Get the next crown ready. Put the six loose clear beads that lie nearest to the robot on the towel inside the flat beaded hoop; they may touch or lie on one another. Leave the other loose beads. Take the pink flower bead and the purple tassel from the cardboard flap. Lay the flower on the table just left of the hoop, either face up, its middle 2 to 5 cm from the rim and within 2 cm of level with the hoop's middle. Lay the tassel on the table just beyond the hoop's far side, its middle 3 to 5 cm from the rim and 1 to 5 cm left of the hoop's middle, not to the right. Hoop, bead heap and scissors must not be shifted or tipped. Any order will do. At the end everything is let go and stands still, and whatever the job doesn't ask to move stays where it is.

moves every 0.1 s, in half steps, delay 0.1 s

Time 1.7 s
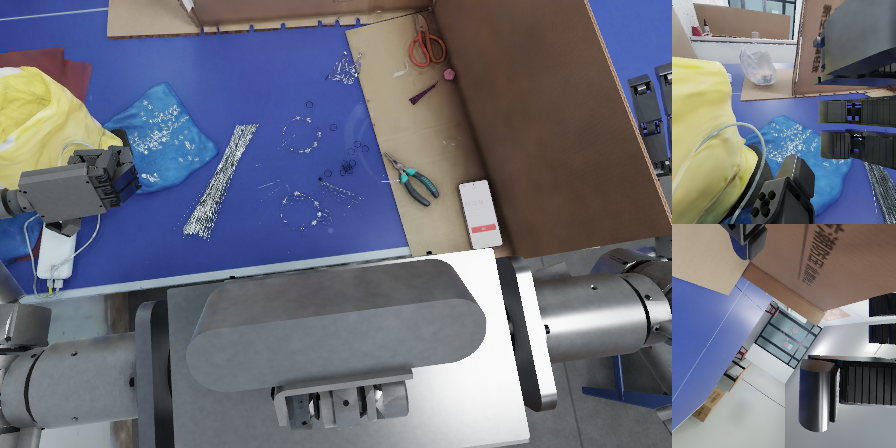C580 R617646314489534593503594466124e650654206 L383692312478571567588485546021e356680228

L524496521501498490500e500498504
L535496528499498488500e499496506
L544498534500498484500e497494508
L550500538498496482500e497492508
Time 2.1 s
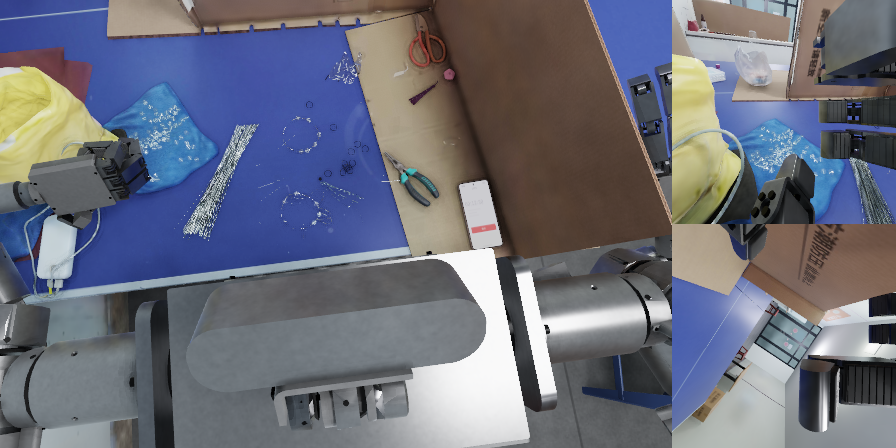C580 R617646314489534593503594466124e650654206 L391692318484572567585476546021e355679229

L554506541492494481500e495490511
L554512541490494481500e493488511
L550520536488492482500e493488509
L547530532486488484500e491486507
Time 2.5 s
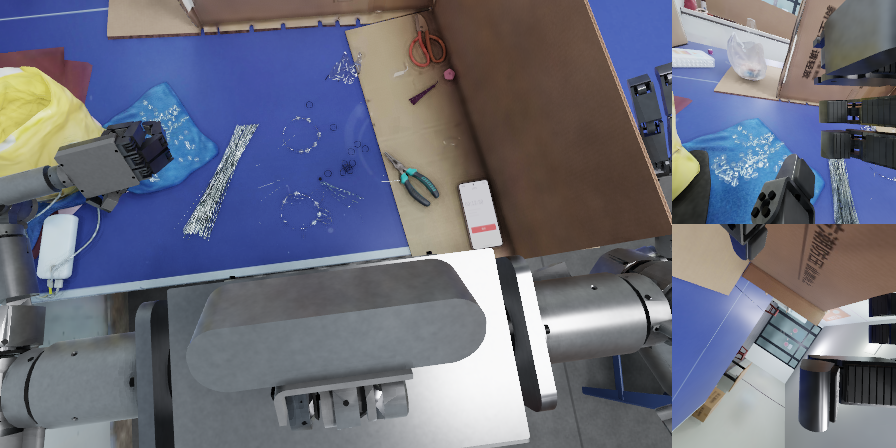C580 R617646314489534593503594466124e650654206 L401694326491578562580468551021e354677231

L541540525481486488500e489486505
L534550518479486491500e489484507
L527558513479486493500e489484507
L522562505478486497500e489484507
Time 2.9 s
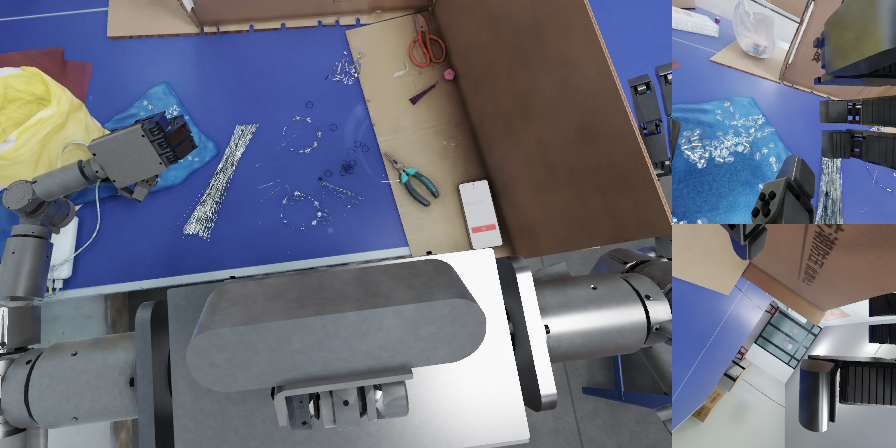C580 R617646314489534593503594466124e650654206 L410703331492586550571470563021e352674232

L514562500480488502500e489484505
L507558495482490502500e491486505
L503550492484492502500e492488503
L501538492487494505500e494492501
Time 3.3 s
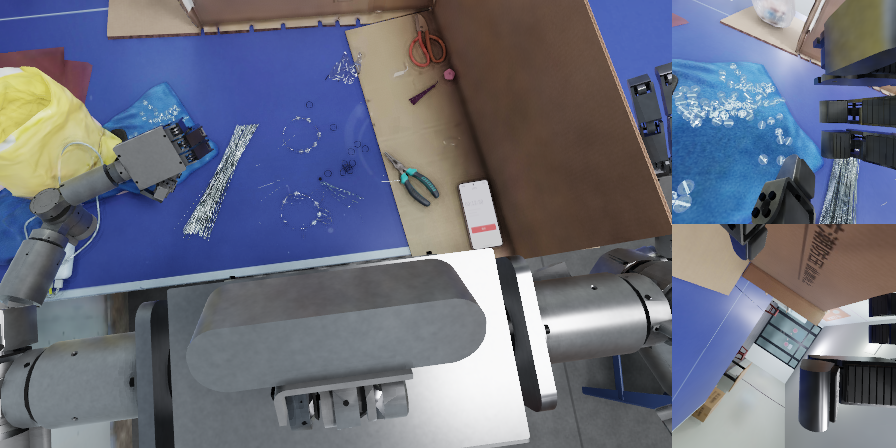C580 R617646314489534593503594466124e650654206 L413716330489593535566480573021e350671233

L498520496494496503500e496496500
L498508498e498498500
hold
hold
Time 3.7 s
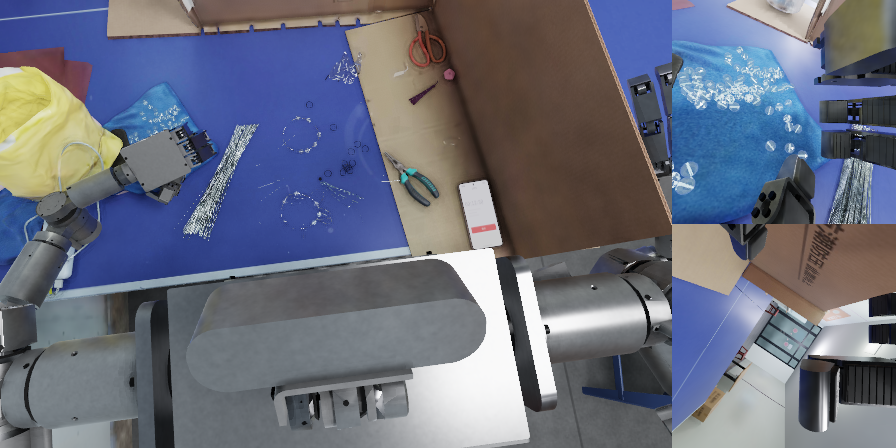C580 R617646314489534593503594466124e650654206 L413721329486594531564485575021e350670233

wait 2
L499510508e507506505
L502530520e524518519
L507542527e535526526
L510534519e528520521
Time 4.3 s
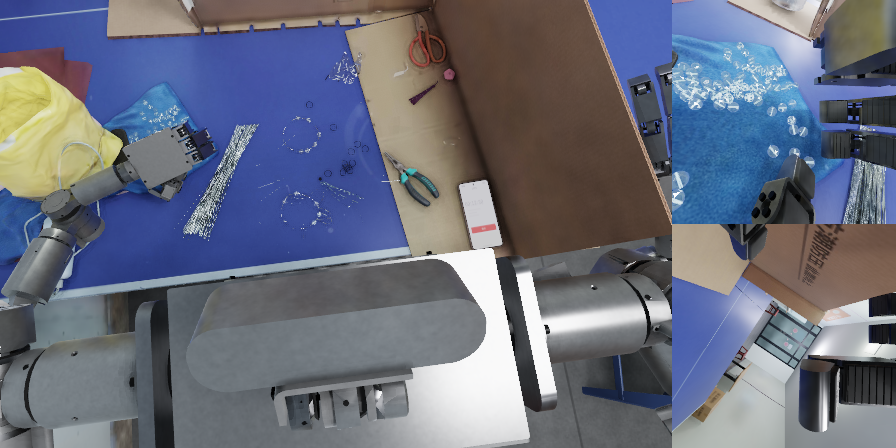C580 R617646314489534593503594466124e650654206 L412725332486594530563485576021e352672236

L507514507e511506509
hold
hold
hold
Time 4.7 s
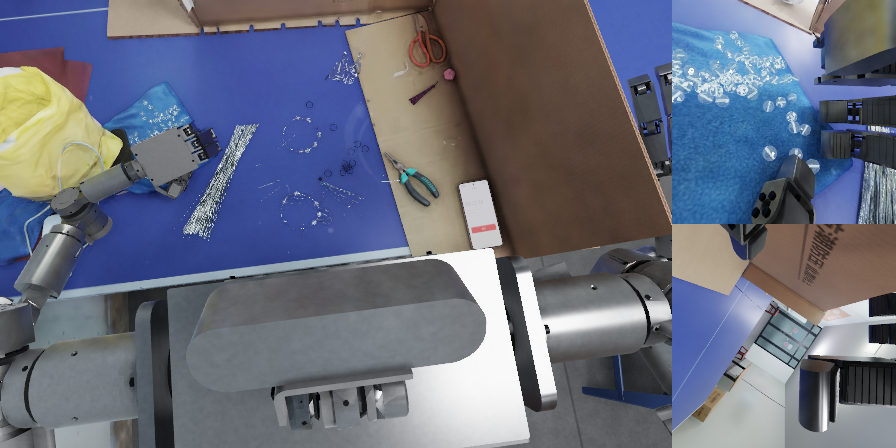C580 R617646314489534593503594466124e650654206 L413728334486594531564485576021e355674238

hold
L500498500500500500494
L500500500500498500494
hold
L500502500
L500504500e513512495
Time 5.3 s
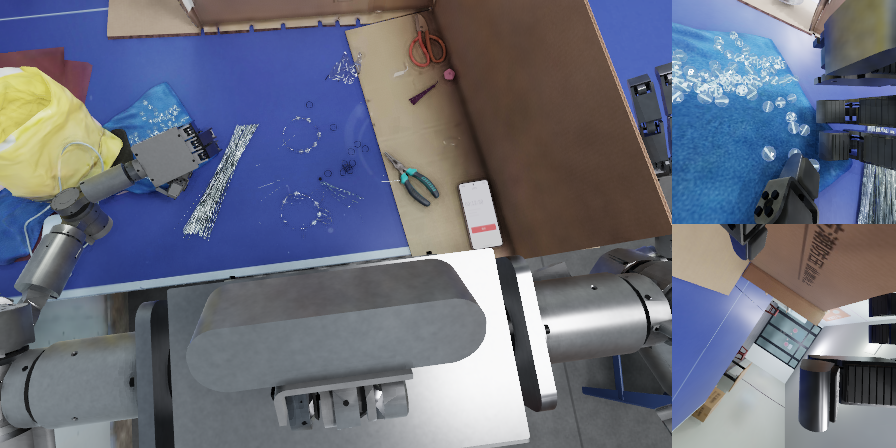C580 R617646314489534593503594466124e650654206 L414728334486594531563485576015e355674238

L500504500e513514493
L500506498
L500504500
L500504500
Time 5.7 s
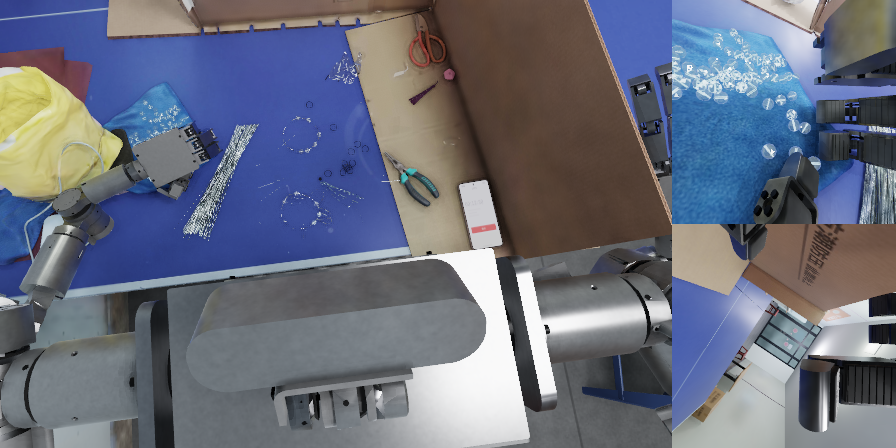C580 R617646314489534593503594466124e650654206 L414729334486594530563485576014e357676237

L500504500
L500500500
L500500500
hold
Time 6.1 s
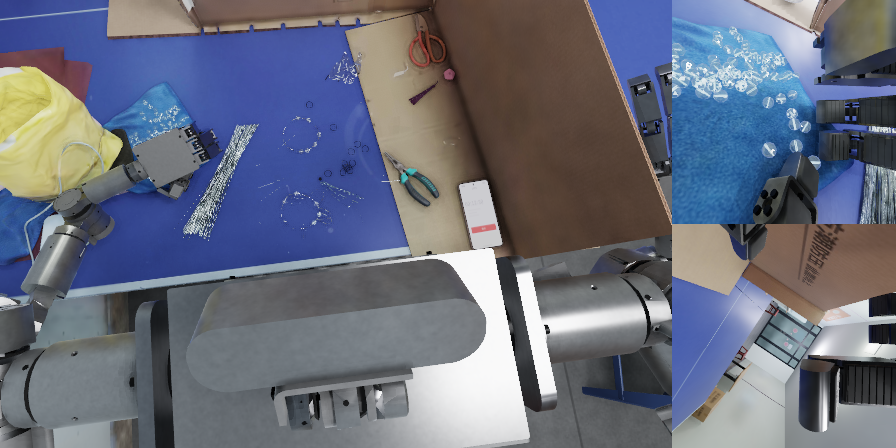C580 R617646314489534593503594466124e650654206 L414729334487594531563484576014e357676237

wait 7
L500492500
L500486500
L500490500500500500507
L500494500500500500507
L500496500
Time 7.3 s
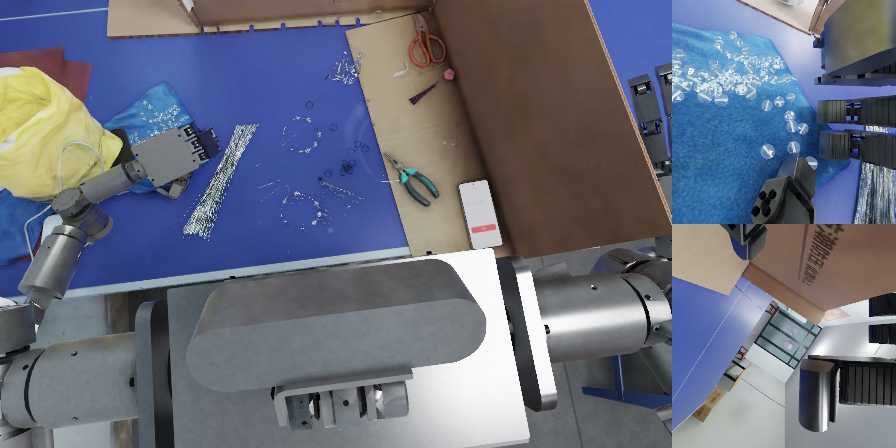C580 R617646314489534593503594466124e650654206 L414728334486594531563484576019e356676237

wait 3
L498500500
L498500502500502500500
L498500502500502500495
L500498502500500500495
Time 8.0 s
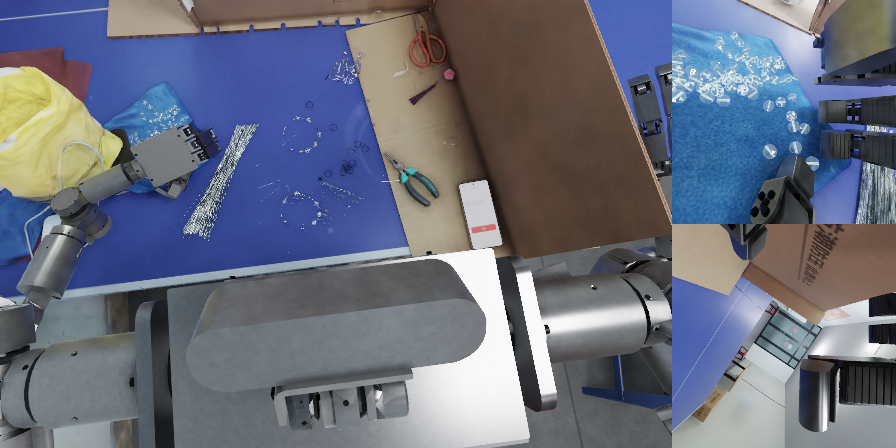C580 R617646314489534593503594466124e650654206 L413728334486594531563485576020e356675237

hold
hold
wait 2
L500502500
L498504500
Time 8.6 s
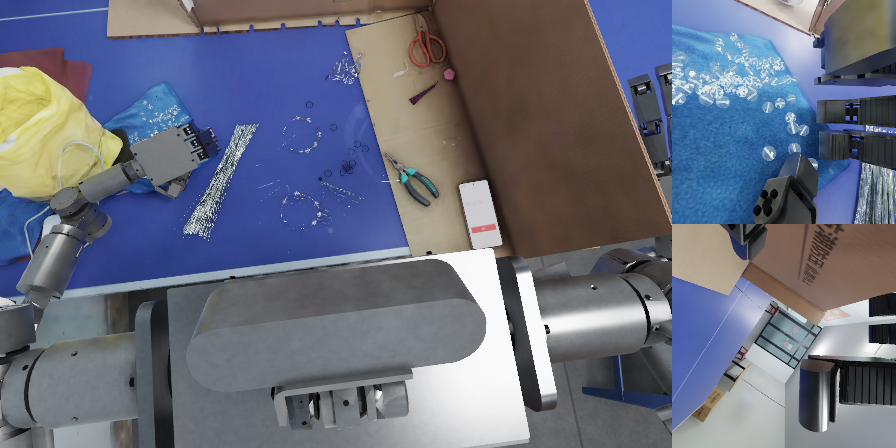C580 R617646314489534593503594466124e650654206 L413727334486594531563485576015e356675237

L500504500
L500504500
L500504500
L500504500
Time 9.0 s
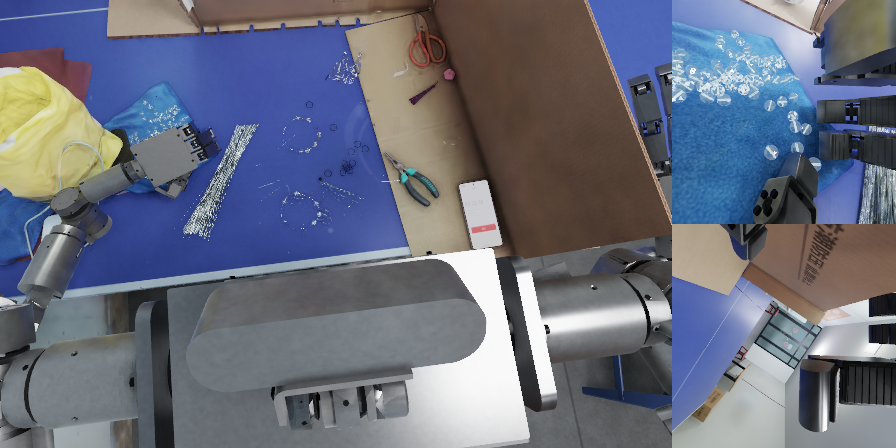C580 R617646314489534593503594466124e650654206 L413728334486594530563485576015e356676237

L500504500
L500504500
L500504500
L500504500e510510499
